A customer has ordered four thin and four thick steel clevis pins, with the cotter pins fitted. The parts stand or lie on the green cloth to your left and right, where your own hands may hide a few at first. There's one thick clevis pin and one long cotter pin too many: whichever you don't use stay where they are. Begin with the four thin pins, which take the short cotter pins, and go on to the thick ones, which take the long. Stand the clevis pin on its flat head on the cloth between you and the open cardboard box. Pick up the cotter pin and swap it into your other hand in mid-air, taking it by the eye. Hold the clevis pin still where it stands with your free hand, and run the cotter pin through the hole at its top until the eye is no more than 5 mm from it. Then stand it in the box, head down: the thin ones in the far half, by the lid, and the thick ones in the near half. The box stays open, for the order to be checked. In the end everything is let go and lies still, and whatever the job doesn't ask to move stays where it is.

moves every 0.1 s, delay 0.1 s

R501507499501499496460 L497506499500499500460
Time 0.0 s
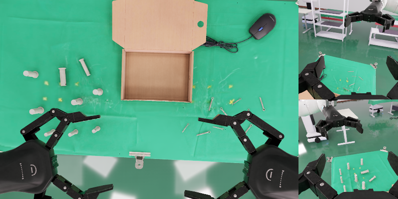C592 R509592227402513517518507598108e613583159 L485596228598512518519491402107e383587159

R502514498502498493460 L494513498500499501460
R505530496503496488460 L486530495498497504460
R508544495504495483460 L480543493497497506460
R510553494504493480460e504483513 L475555491496496508465
R511556493505492480460e503483515 L474558490496495509478e489490479
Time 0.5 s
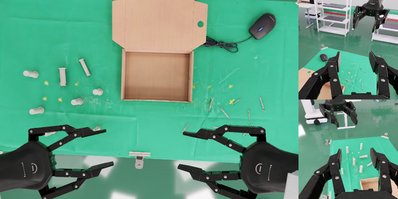C592 R511607225406532511512500599045e613580163 L479608226596517521523492403047e381587154

R512558496507490479473 L472560489495495509491e489489478
R512558496508487478486 L470560489495494509500
R509556494508484478495 L471558490496493509500
R507555494508482478500 L473560487496494509500
R506556494508479478500e480488538 L472561487496494509500
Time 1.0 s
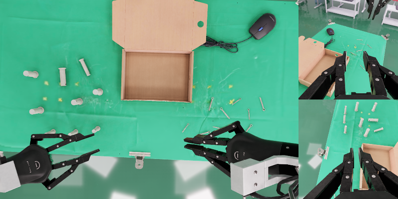C592 R518639221424565499488488599010e610575174 L466637221590533529533492406031e379585144

R506556494507477478500e476487540 L473559488496493509500
R508554498507477477500 L474559488497492509500
R506554498508476477500 L474560486497493509500
R505556494507475478500 L474561485496493509500
R505557493506475478500e452501534 L475559488497492509500
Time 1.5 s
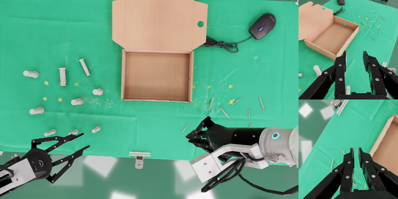C592 R525670218462591485446491583010e595573192 L452666216579548538546495411031e380587135

R502553494507476479500e451501530 L480555490498492509500
R500547499509477481500 L484553490498493508500
R496533500508483485500 L495537494499495504500
R494522498507489489500 L502523499500495502500
R495510498504494495500e483500506 L504510501501497500500
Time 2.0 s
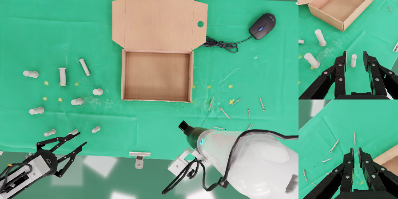C592 R528693217499600491420505560010e574576203 L444689214567559545556500417031e384593129

R497503497500497499500e494496504 L503504498
R499499502
R498499502
R497499500
R498499500
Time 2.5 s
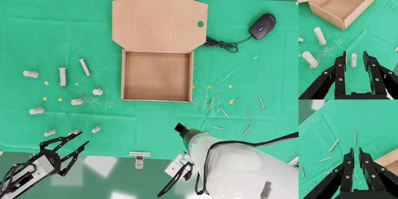C592 R528695216503600493418506557010e570576204 L444691213566558547557500418031e386594128

hold
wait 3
L502506501
L504513502
L508523504
L512530507
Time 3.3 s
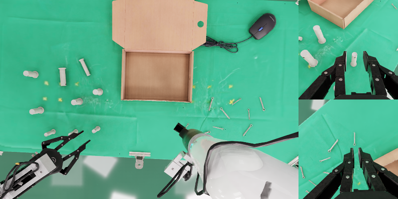C592 R527694216502600493418506557010e570576204 L445695214566559547558500418031e388597129

L514530509
L516526511
L512516509
L510508507
L505503504500500500485
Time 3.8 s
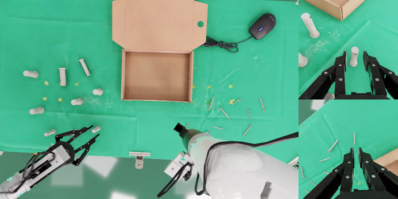C592 R527694216502600493418506557010e570576204 L449708216566558547558500419031e396606138

L503501501500501500485
L500501500500501501474
L500501500500500501481
L500501499500501500488
L498502497499500500488
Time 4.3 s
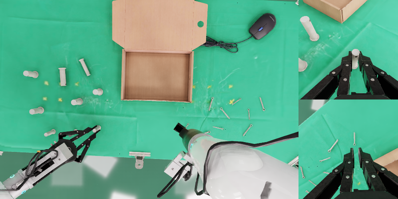C592 R527694216502600493418506557010e570576204 L451708217566558547558500418013e397607139

L500500502500500501488
hold
L498502497
hold
hold
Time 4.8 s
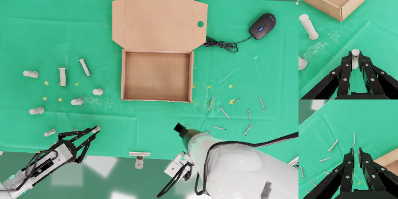C592 R527694216502600493418506557010e570576204 L450709217566559547557500418013e397607139

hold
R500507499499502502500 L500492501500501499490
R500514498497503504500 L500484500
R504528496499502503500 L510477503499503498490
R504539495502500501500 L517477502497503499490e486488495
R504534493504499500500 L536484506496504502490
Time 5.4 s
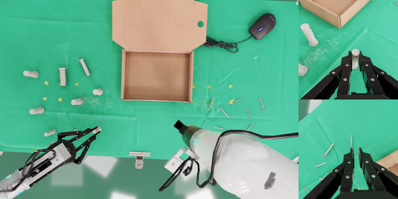C592 R526701217498600493419502559010e572579202 L454702218569558544556496417013e394604138

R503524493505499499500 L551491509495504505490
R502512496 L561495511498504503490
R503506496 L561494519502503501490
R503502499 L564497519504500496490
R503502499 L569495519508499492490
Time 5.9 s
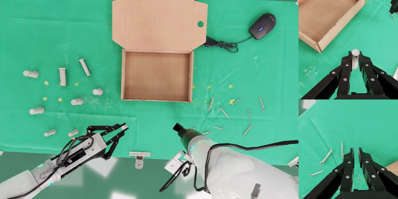C592 R526709215498600498418499558010e573585198 L479701222568563537553493415013e394604141

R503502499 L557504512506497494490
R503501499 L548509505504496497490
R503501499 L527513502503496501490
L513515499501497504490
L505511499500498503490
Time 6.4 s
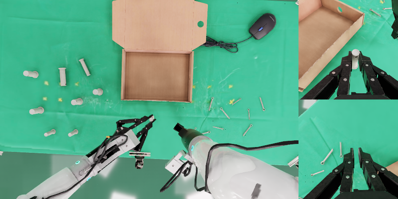C592 R527710215498600498418500558010e573585198 L499705227567558546557499418013e408614140

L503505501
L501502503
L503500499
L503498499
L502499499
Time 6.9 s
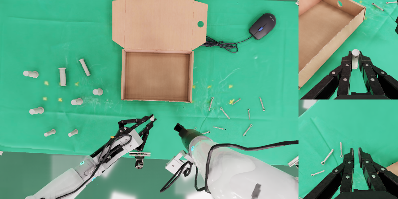C592 R527710215498600498418500558010e573585198 L500708228565559547558501418013e409615140

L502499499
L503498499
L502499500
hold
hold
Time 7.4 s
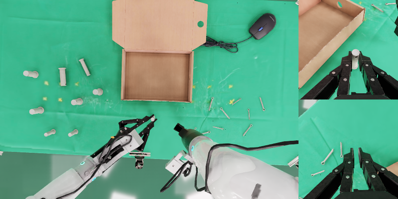C592 R527710215498600498418500558010e573585198 L500708227566559547558500418013e410615140

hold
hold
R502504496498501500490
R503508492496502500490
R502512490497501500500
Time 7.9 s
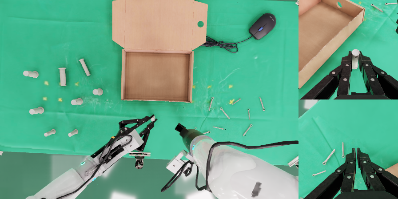C592 R529711214499600497419501558002e573586198 L500708227566559547558500418013e410615140

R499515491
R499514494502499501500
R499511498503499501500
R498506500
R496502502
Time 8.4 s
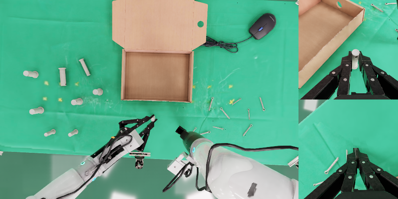C592 R529717212498600497419500558000e574589195 L500708227566559547558500418013e410615140

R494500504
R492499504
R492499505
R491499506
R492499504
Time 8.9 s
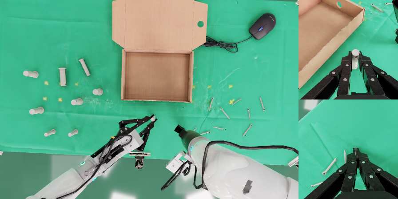C592 R528718213499600497419501558000e572589196 L500708227566559547558500418013e410615140

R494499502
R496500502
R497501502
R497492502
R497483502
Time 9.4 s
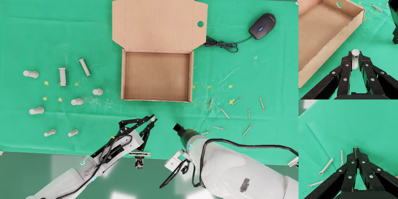C592 R527717213498600497419500558000e571589196 L500708227566559547558500418013e410615140

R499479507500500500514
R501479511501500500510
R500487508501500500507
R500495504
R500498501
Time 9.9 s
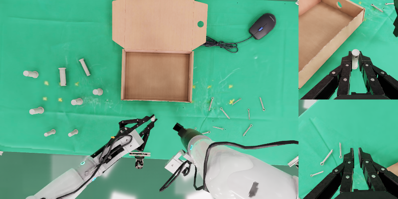C592 R527710215498600498418500557010e572585198 L500708227566559547558500418013e410615140

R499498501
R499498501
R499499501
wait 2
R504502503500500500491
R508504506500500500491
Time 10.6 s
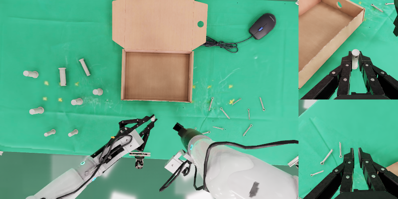C592 R527710215498600498418500558007e573585198 L500708227566559547558500418013e410615140

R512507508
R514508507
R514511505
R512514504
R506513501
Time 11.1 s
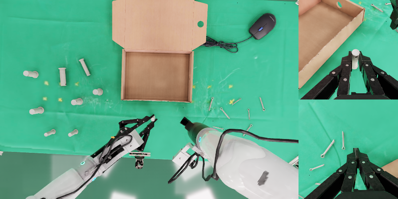C592 R533714220499600498418500557000e574585198 L500708227566559547558500418013e410615140

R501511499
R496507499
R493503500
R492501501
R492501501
